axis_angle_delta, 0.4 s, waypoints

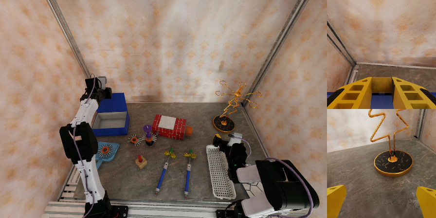R 368 -316 109, 96 -12 -25, -16 -98 -13, 93. L 614 425 247, 87 8 -48, 9 -100 0, 24. Camera -86 24 823, 69 3 -72, 4 -100 -1

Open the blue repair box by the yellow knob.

right position: 0.0 0.0 0.0
left position: 0.1 0.0 -0.3; rotation: -0.08 -0.01 1.00 0.5; gripper: 1.9
